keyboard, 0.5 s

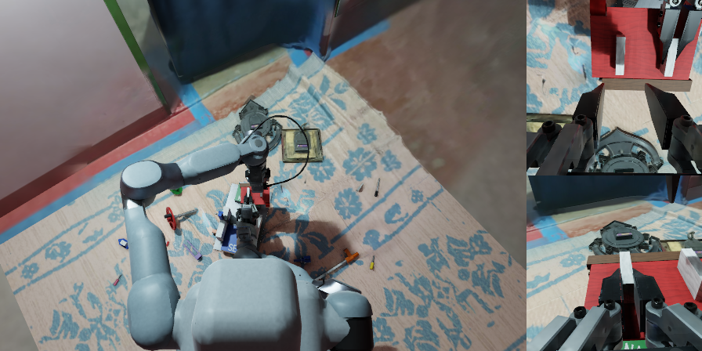R -65 1332 415, 1 31 95, 100 -5 1, 9. L -19 1267 433, 5 100 -4, -100 5 -4, 34. Camera 1555, 0 94 35, 100 0 0

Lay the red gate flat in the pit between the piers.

R> x9 L> d1 f1 w1
